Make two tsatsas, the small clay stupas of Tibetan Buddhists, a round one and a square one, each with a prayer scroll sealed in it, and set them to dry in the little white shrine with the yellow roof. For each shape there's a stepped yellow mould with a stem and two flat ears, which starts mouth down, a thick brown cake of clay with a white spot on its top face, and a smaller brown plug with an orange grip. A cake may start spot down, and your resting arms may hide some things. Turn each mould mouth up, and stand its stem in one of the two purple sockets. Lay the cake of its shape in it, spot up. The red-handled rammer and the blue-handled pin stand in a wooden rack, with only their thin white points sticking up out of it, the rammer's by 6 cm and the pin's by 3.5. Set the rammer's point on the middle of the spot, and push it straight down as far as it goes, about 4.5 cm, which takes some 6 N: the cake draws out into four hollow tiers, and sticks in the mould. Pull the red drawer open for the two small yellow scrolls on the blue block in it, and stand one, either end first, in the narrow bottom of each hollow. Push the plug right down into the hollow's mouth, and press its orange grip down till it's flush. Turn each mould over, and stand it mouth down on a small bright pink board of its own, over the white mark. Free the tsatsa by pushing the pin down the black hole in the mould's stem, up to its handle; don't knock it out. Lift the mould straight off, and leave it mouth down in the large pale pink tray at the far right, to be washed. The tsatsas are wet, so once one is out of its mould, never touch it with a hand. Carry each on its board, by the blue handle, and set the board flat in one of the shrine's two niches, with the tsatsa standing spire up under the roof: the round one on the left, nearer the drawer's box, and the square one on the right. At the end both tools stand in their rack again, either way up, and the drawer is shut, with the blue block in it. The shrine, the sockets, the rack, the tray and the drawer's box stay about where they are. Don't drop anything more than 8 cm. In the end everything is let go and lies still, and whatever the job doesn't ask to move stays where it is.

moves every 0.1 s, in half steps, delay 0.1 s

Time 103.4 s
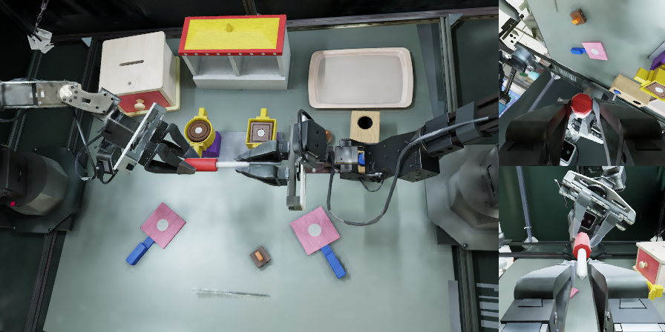C567 R464663312400500506494500400010 L447664311571559462495451413023

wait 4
R500500500500500500518
R500500500500500500518
R500500500500500500514
hold
hold
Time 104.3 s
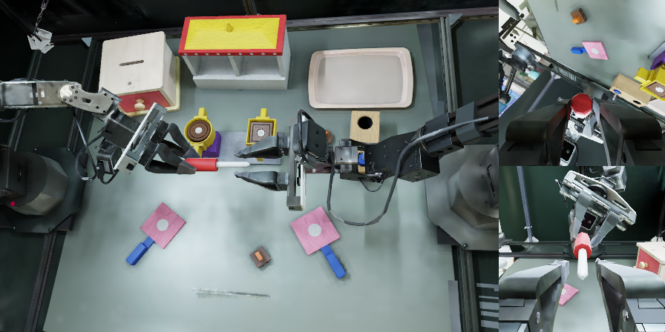C567 R464663312400500506494500400026 L447664311571559462495451413023

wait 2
R523498500 L480502502
R547502497 L462500504
R562508495 L459498506509506497490
R568514496 L466496511519512493490
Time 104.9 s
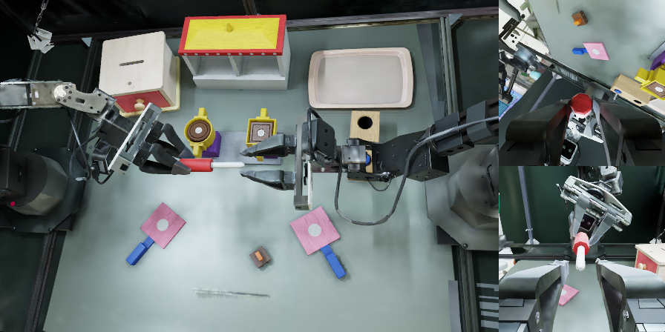C567 R469661311400498506494500400027 L444663311571559462492452412023

R547516497 L478494518537520489490
R524514499 L487490524550528485490
R510516499 L494488528558534483490
R507516499 L498480532563534481490
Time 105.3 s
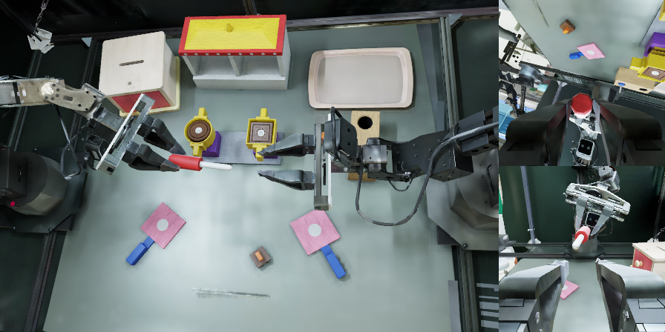C567 R474661311400497506494500400027 L441662314570563466473479406023

R507516499 L499478534563534481490
R507516499 L498480532564536483490
R506512500 L498482535565536484490
R503508500 L499482537567538486490
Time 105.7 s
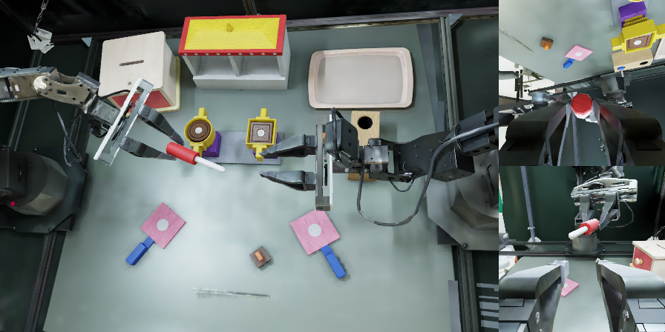C567 R475662311400498506494500400027 L440660319570567474450519415023

R500504500 L499484537567538488490
L499486537565538490490
L499486537567538491490
L499484537565538493490
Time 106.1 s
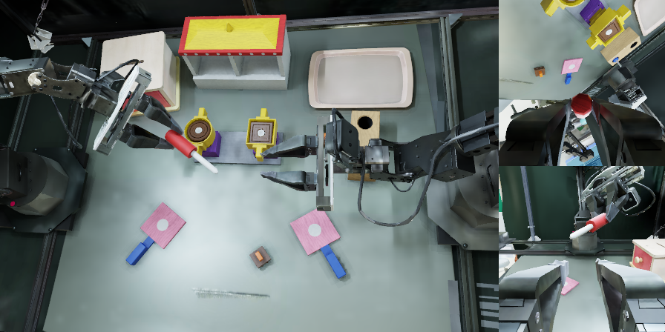C567 R475662311400499506494500400027 L440659324569571484434550444023

L499484534567540494490
L499486534567542497490
L499486531568542498490
L501486530566542500490
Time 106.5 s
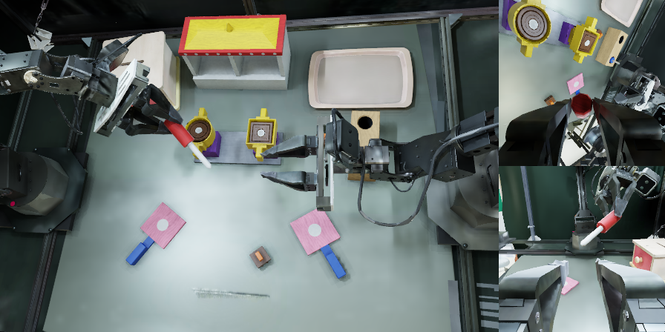C567 R475662311400499506494500400027 L440657330567574495426566485023

L501490530566544503490
L501490533568544504490
L501494533568542507490
L502494528566542508490
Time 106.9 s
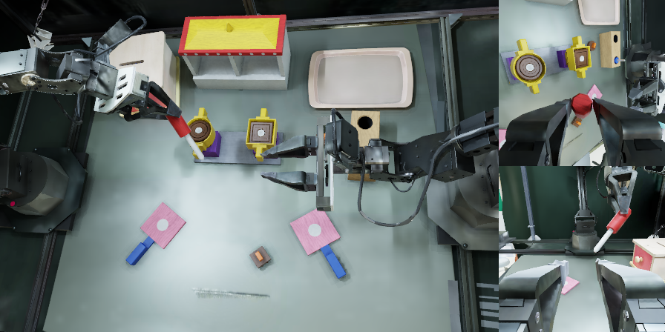C567 R475663311400499506494500400027 L439657335565575507427561531023

L501496530565544510490
L502498528565544512490
L504498530565544515490
L504496527565544515490
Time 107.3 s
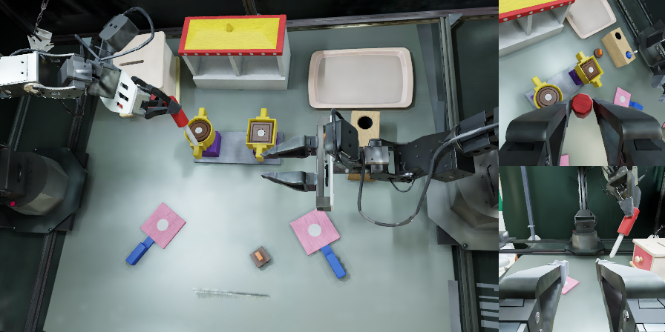C567 R475663311400499506494500400027 L439657339563576518437536569023

L504500524563544517490
L501504521559542518490
L503528514541528513490
L500552508521514507490
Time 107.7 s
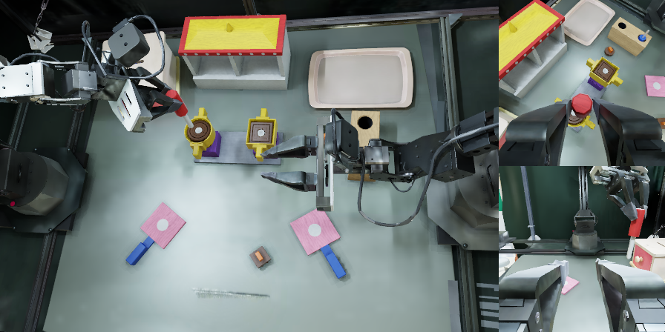C567 R475663311400499506494500400027 L440658343561574527455505589023

L500546506510506504490
L499526504
L497510503
L496508501
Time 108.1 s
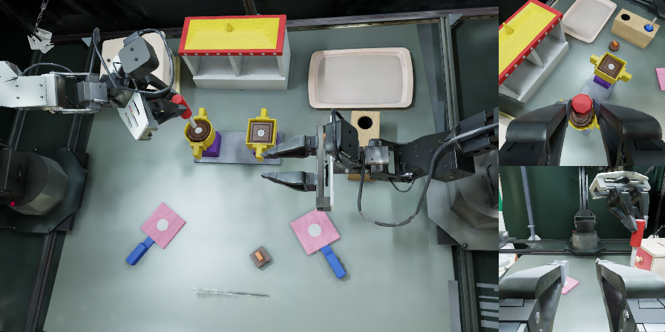C567 R475663311400499506494500400027 L440663343561574528457501590023

L499506501
L499506501
L499504501
L499504501
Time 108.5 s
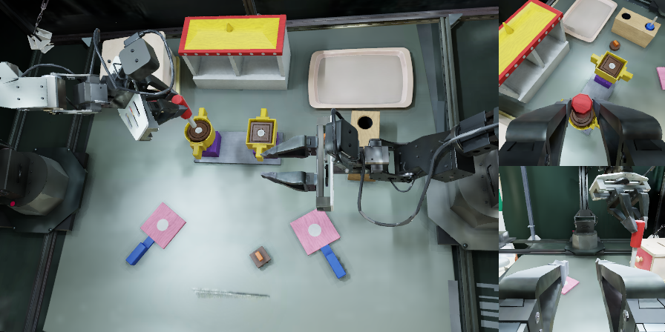C567 R475663311400499506494500400027 L439664343560574529457500590023

hold
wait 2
L501502499501502496490
L501502499503504492490
L500502497502502493490
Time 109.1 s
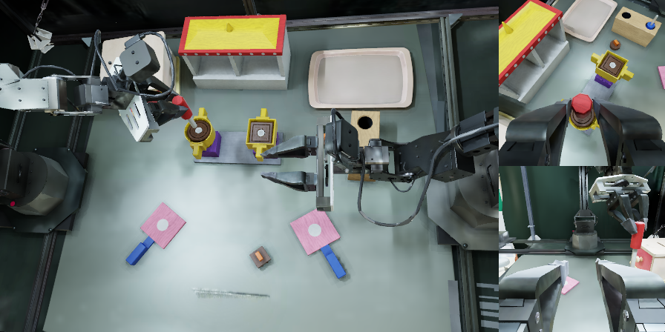C567 R475663311400499506494500400027 L440665343562573529458500591023

L499502499
L500506500
L500508500
L500512500
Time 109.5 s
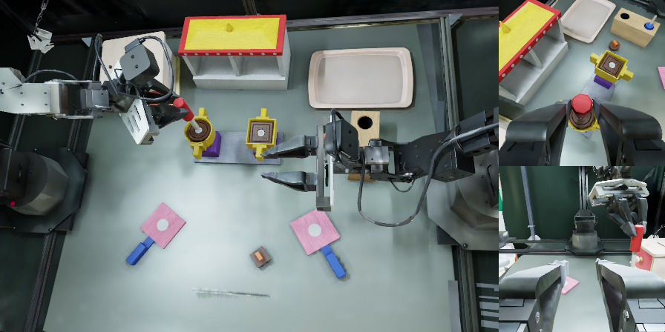C567 R475663311400499506494500400027 L440666343563572529458500591023

L500512500
L500514500
L500514500
L499514499
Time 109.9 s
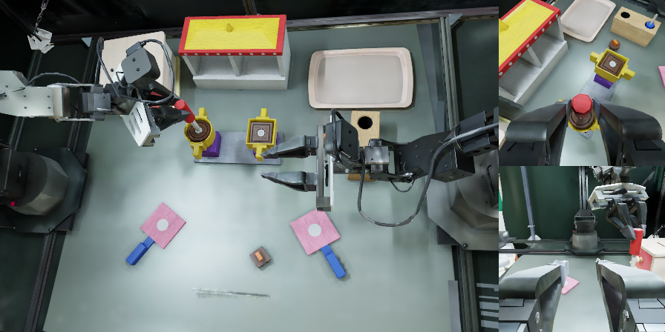C567 R475663311400499506494500400027 L440668343563572529458500591023

L497512497
L496516496
L493520496
L494522497
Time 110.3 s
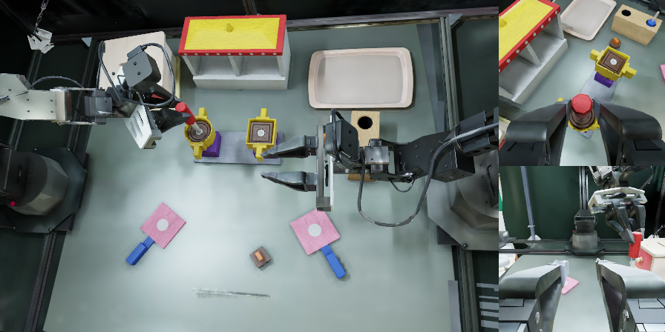C567 R475663311400499506494500400027 L439670343564571529458500591023

L496524496
L496524499
L497528497
L496530499
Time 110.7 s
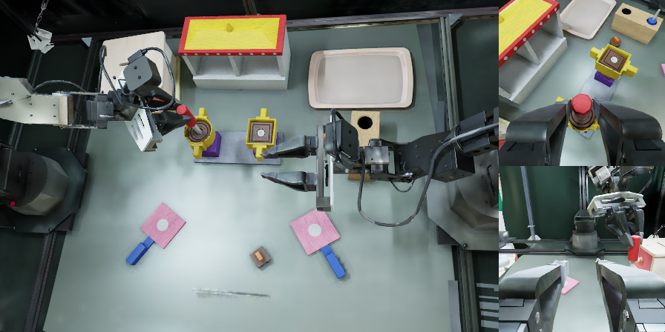C567 R475663311400499506494500400027 L439673343564571529458500591023

L496528499
L497530497
L497530497
L497530497
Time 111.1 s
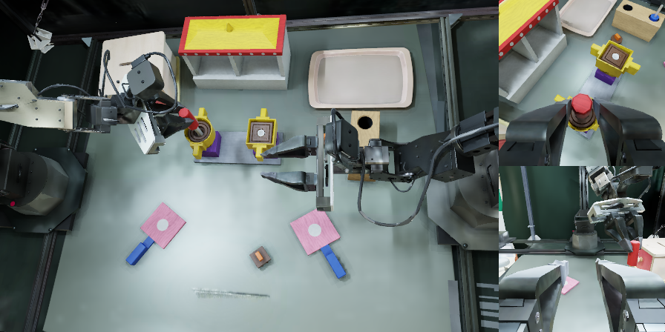C567 R475663311400499506494500400027 L439676343564571529458500591023

L497530497
L496530499
L497528497
L494530497
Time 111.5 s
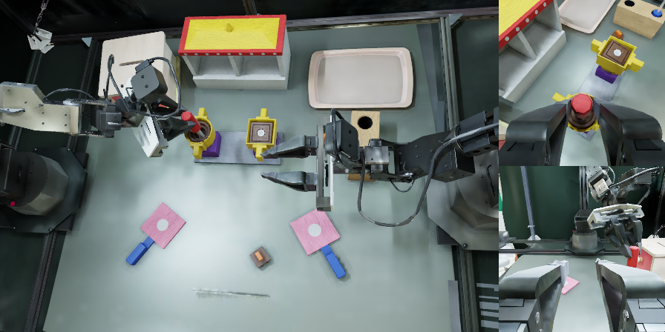C567 R475663311400499506494500400027 L439679343565571529459500591023

L496530499
L494528497
L493528496
L490528496497500506490
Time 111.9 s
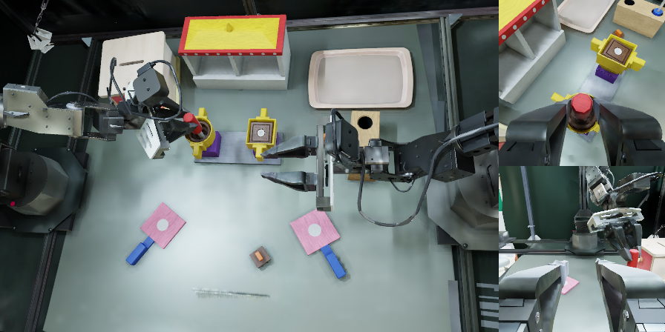C567 R475663311400499506494500400027 L440680343566569530459500591023

L490528496498500507490
L496516499498498507490
L503508503496498507490
L501508501496498507490
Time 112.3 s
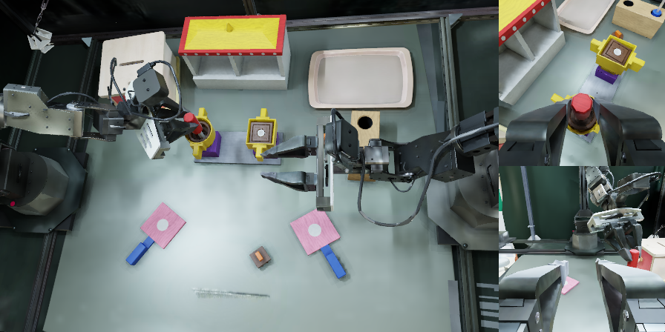C567 R475663311400499506494500400027 L440680343566570529460499592023

L501510501496496504490
L500510500
L500510500
L499510499
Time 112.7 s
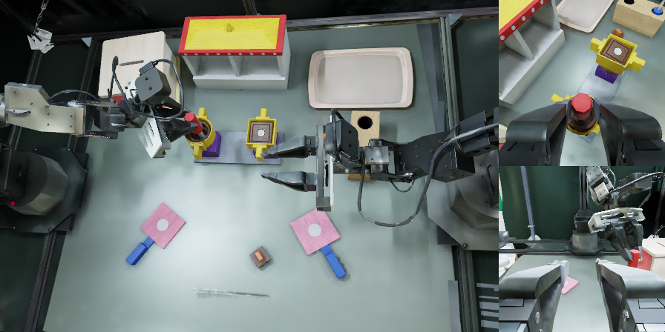C567 R475663311400499506494500400027 L440680343565570529459500591023

L499508499
L499510499
L499510499
L499510499
L499510499
L499508501
L499510499
L499510499
L499510499
R522488517493506493500 L507486499499498499490
R546476536486510486500 L517464500499498493490
R578476566478522474500 L516462499499500493490
R600488589474534464500 L514464500502500493490
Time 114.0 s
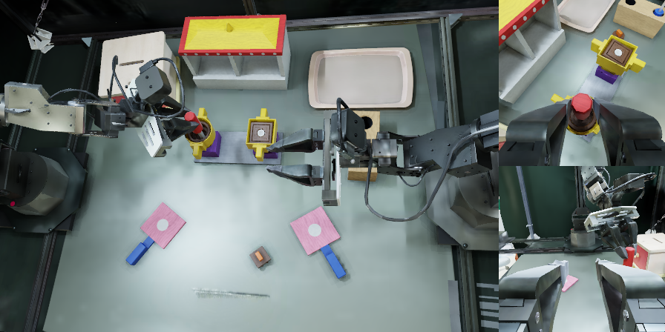C567 R481658316401507511489493401027 L441679343565571529459501591023

R617502598471544456500 L508464500500500494490
R624512600467552451500 L508462500500500494490
R606508587468550456500 L507458502500500494490
R588502574472546460500 L507458502500500494490
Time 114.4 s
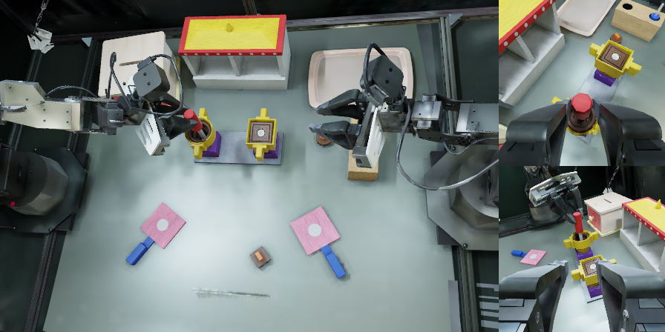C567 R502660332413537533458481411027 L441676343565570529459501591023

R577500565475544457500 L507454502500498494490
R572500563474546456500 L507450502500498494490
R568500559473546454500 L503456500500500497490
R563502556470544451500 L500464500500500500490
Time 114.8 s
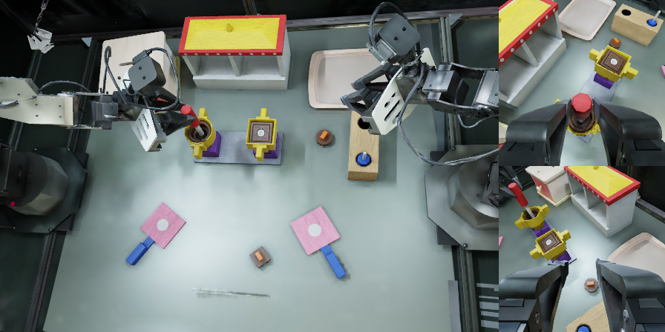C567 R515661342437564545432483429027 L440672343565571529459501591023

R557502550468544453500 L497468500499500501490
R552502545468544453500 L497466500500500503490
R539500535474536459500 L500454500
R528498526479528464500 L504442501
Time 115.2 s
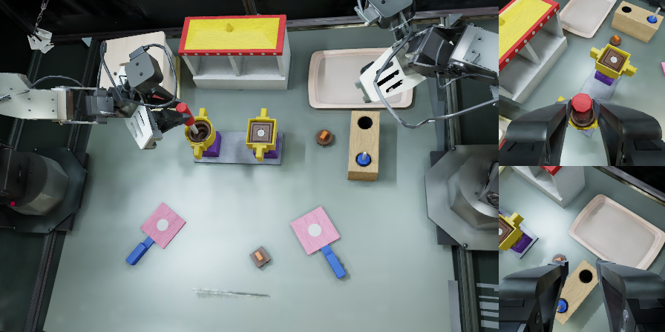C567 R524663349470586541414494450027 L439669343562573529459499591023

R515494519488518479500 L534428498
R508494511494510491500 L561424494
R504492510 L602432488499498496490
R501492510 L630440485
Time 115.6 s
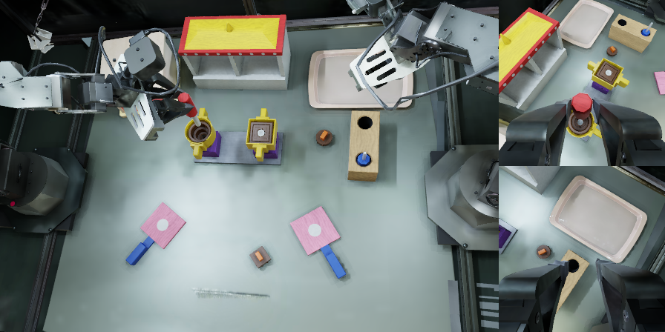C567 R526663350481591538410500456027 L448659342562573529458499591023

R500492508 L642464483
R498492507 L643482484
R500496506 L595516489
R500498503 L548536495
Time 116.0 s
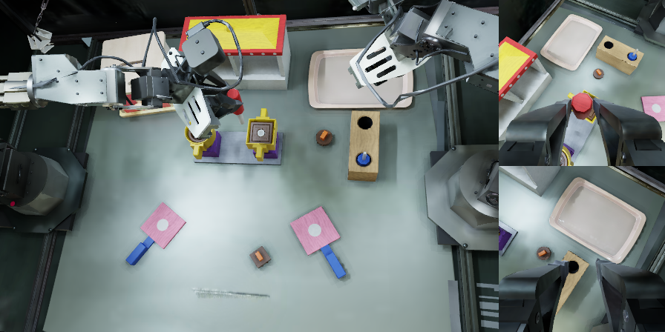C567 R526662351481590538410499457027 L470660339561574529458499591023

L518520499500498494490
L507504502
L500494500
L500492500
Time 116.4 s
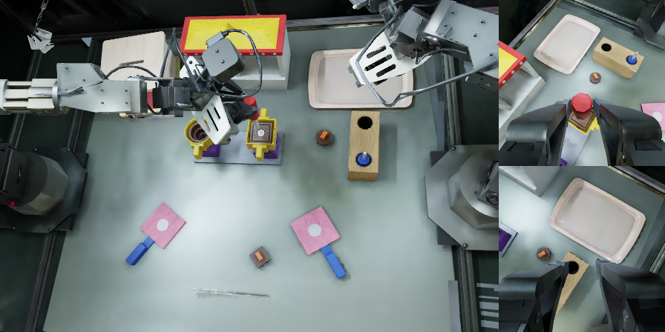C567 R526662351481590538410499457027 L472663339562573530457499590023

L500494500
L500492500
L500492500
L500492500
L500492500
L500492500
L500492500
L497494500
L497494500
L499496499
hold
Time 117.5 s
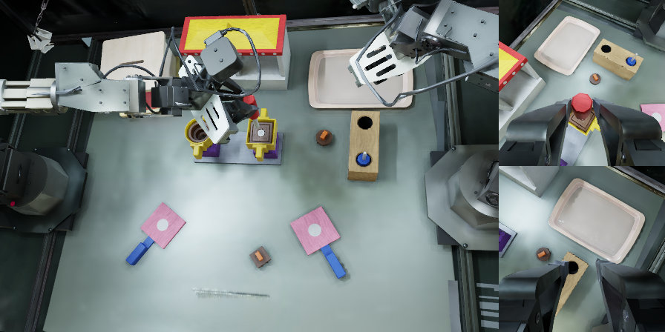C567 R526662351481590539410499457027 L472662339563572530457500590023

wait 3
L501502501501498499490
L503502503
L503512503
L501520501
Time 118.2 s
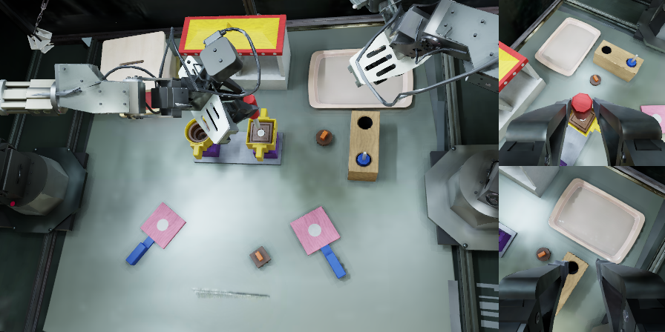C567 R526662351481590539410499457027 L473662340563571531456500590023

L500526500
L500526500
L501524501
L503524500
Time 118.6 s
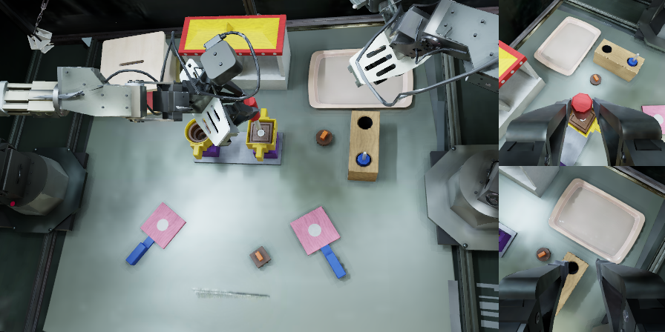C567 R526662351481590539410499457027 L472665340564571531457500590023

L501526501
L501528501
L501530499
L500530497
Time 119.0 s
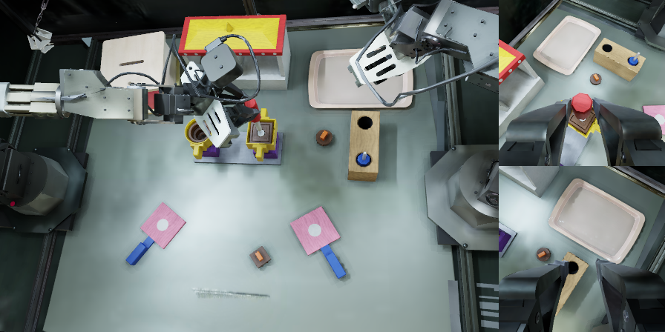C567 R526662351481590539410499457027 L472666340564570531456500590023

L497532497
L496534496
L497534497
L497532497
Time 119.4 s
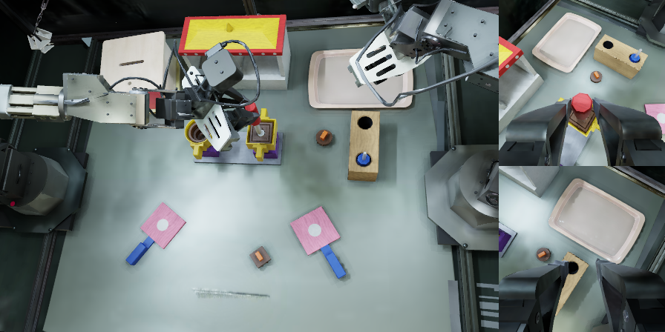C567 R526662351481590539410499457027 L472669339564570531456500590023

L496536499
L497538497
L497544497
L497548497
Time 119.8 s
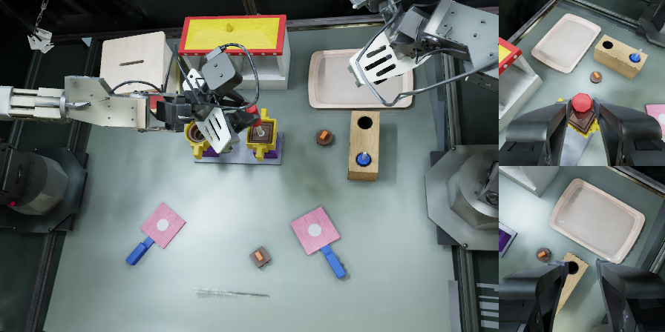C567 R526662351481590539410499457027 L472671339565569531457500590023

L497550497497498506490
L497548497
L497548497497500506490
L497550497498500507490
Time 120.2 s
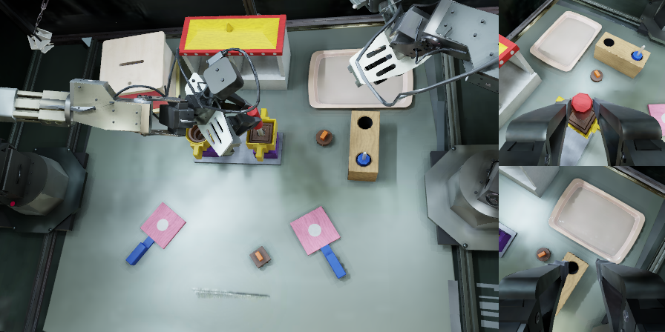C567 R526662351481590539410499457027 L472674339566569531457500590023

L497550497498498507490
L496548499497498506490
L496548496497500506490
L496548496498500507490
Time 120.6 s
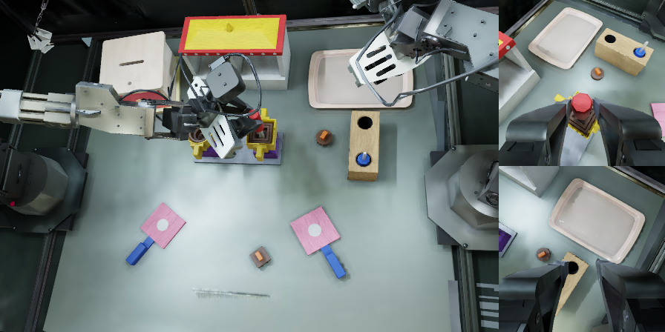C567 R526662351481590539410499457027 L472677339566569531457501590023

L496550496498500507490
L493552496498498507490
L493548496498500507490
L494538494498500507490
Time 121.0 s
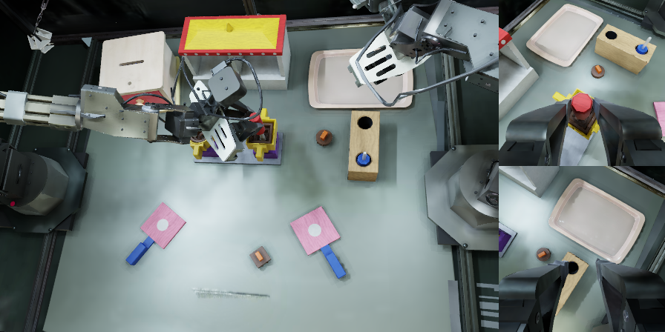C567 R526662351481590539410499457027 L472680339566569531457501590023

L494534494498500507490
L500520497498498507490
L507508502498498507490
L507508502497500506490
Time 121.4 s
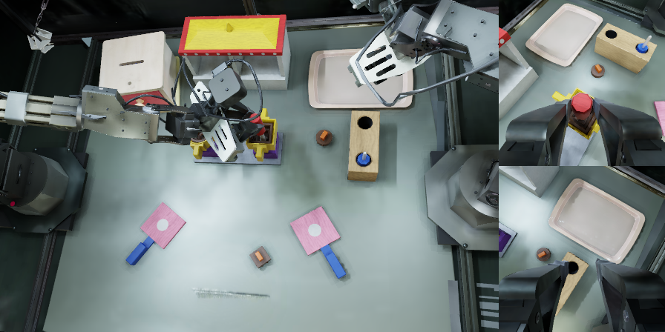C567 R526662351481590539410499457027 L472680339565569531457500590023

L506508503
L504508501
L504510499
L504510501
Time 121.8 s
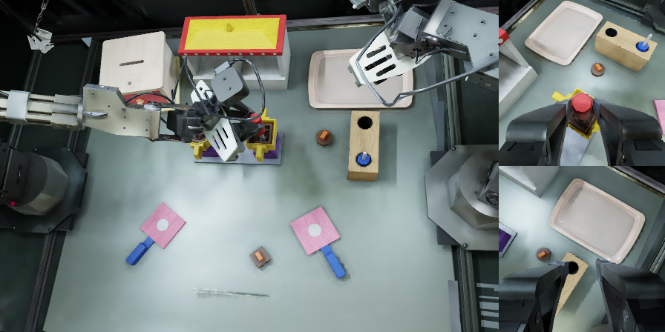C567 R526662351481590539410499457027 L472680339564570530457500590023

L504508501
L504510501
L503508500
L501508499
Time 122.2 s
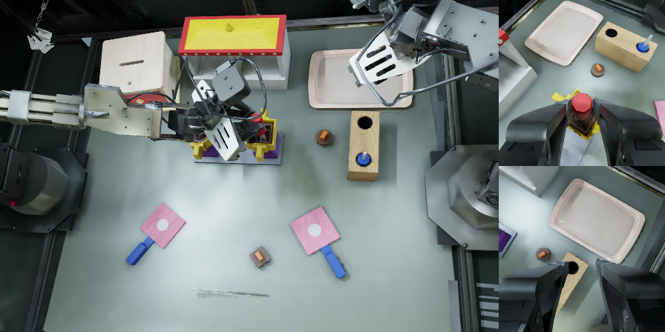C567 R526662351481590539410499457027 L473680340564570530457500590023

L499508499
L499508501
L497508500
L497508500
L497508500
L497508500
R521488513500506500500 L506482500500498497490
R542476526501514499500 L514456500500500492490
R574478545501524499500 L513454499500500492490
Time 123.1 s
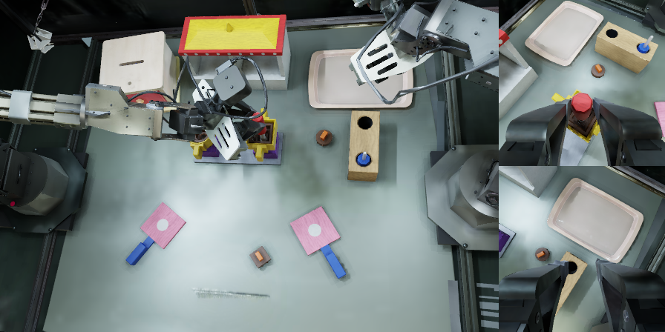C567 R529661353483591539408500461027 L473680340564570530456501590023

R594488557500528500500 L510456499500500492490
R606502564501534501500 L506456500502500493490
R606512564501536501500 L504452499502502493490
R588518551500530500500 L504446499503502492490
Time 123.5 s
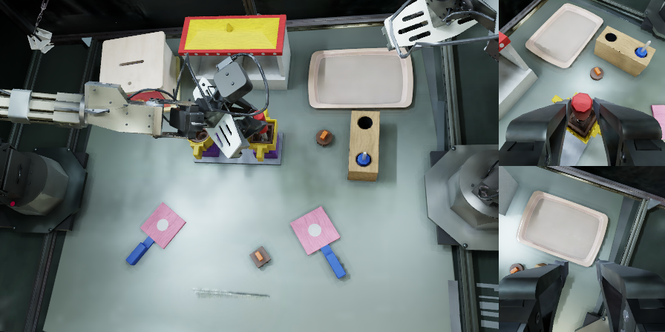C567 R546659364491590543402500480027 L474678340564570530456502590023

R570522538499526499500 L504442499503502492490
R539518518497514500500 L504440499502502493490
R515516505 L503438500502500493490
R503512497 L500442500501500496490
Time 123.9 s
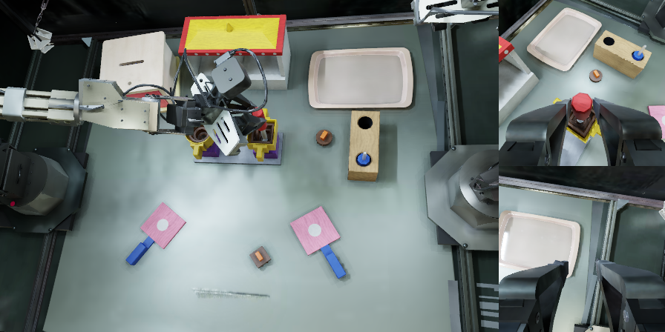C567 R555660369496590544400499492027 L474674340564570530456502590023

R501512496 L497450500
R501512496 L494456500501502499490
R501510496 L493456498501502501490
R501508499 L497442500
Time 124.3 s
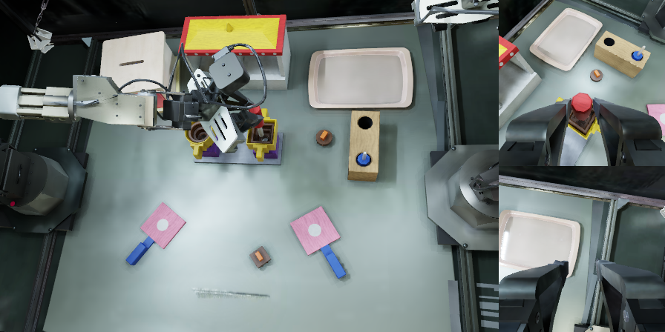C567 R555661369496590543400499491027 L473671340562573530456500590023

R501504499 L500428500
L532430505500504492490
L565438507502508490490
L603458512502510490490
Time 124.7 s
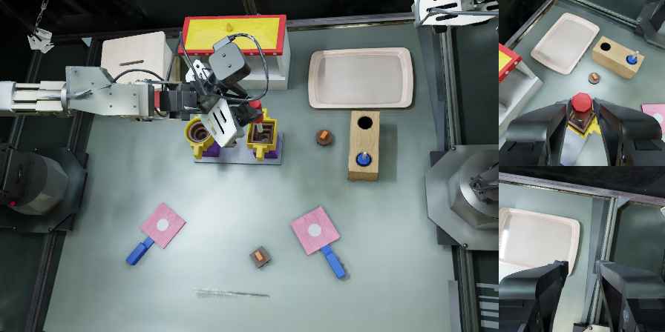C567 R555662369496590543400500491027 L478664338563572528459500591023

L627470522502510490490
L640480526502512490490
L642482527502512487490
L641494525502512487490
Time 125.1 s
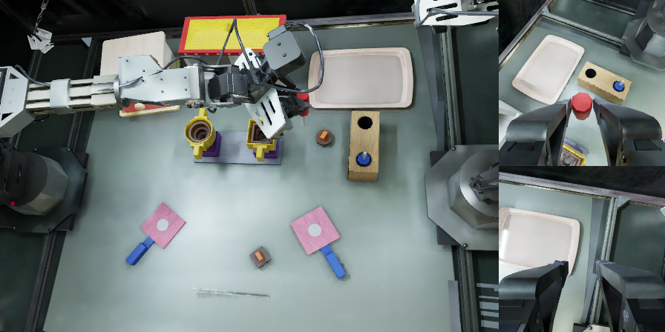C567 R555662369496590543400500491027 L502665340567570523467501594023

L637500524502514487490
L596518519502510490490
L556526518500506492490
L524502513500502492490
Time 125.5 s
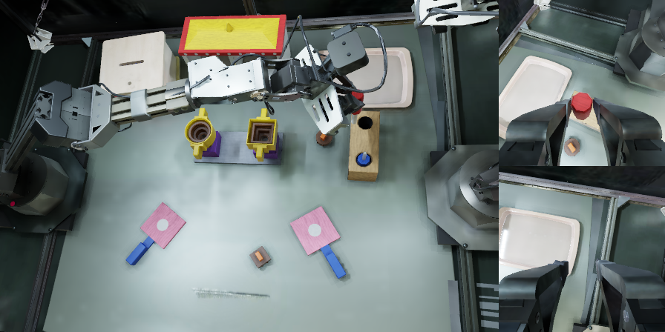C567 R555662369496590543400500491027 L520674342570569518474502597023

L510474510502500490490
L504460513502500490490
L501460513502500493490
L498462513502498493490
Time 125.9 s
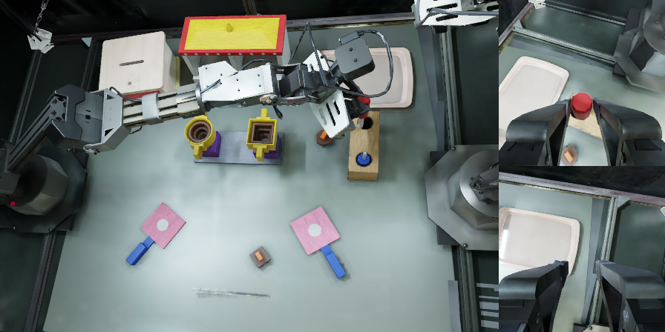C567 R555662369496590543400500491027 L522676342571569517475503597023

L500462511503498494490
L500464511503498494490
L498466507
L499472504
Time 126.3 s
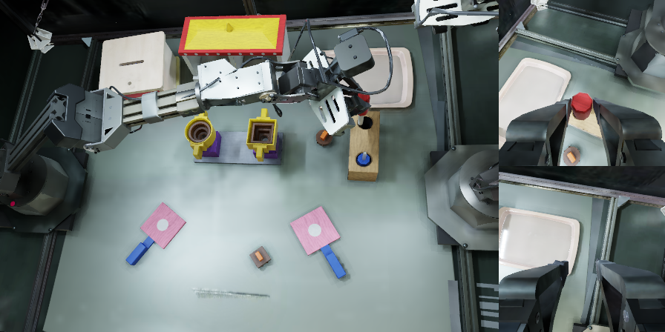C567 R555662369496590543400500491027 L521675343571568518474502597023

L500476500
L500490500
hold
hold
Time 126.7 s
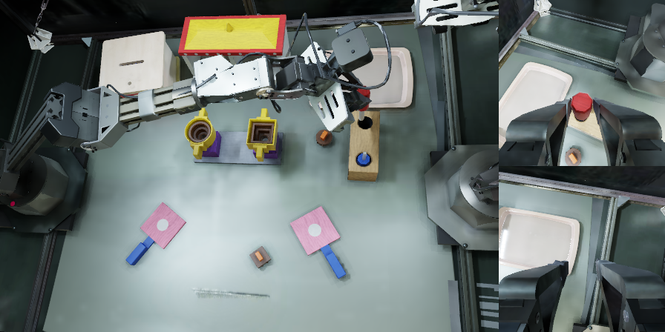C567 R555662369496590543400500491027 L521672343572567518474502597023

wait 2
L501510499500500497490
L501518501
L499532501
L497540500
L497544500
